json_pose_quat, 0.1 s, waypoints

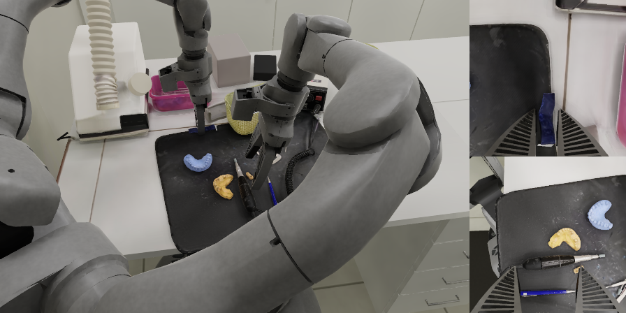R 431 21 112, -20 16 -97, 62 79 0, 89. L 507 307 19, 0 -1 -100, 53 85 -1, 31. Camera -19 -382 756, 49 51 -71, 72 -70 0
{"right": {"position": [0.431, 0.021, 0.112], "rotation": [0.123, -0.324, -0.937, -0.042], "gripper": 0.089}, "left": {"position": [0.507, 0.307, 0.019], "rotation": [0.000, -0.277, -0.961, 0.004], "gripper": 0.031}}

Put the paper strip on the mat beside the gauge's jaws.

{"right": {"position": [0.431, 0.021, 0.111], "rotation": [0.122, -0.325, -0.937, -0.043]}, "left": {"position": [0.506, 0.309, 0.019], "rotation": [0.000, -0.278, -0.961, 0.000], "gripper": 0.013}}
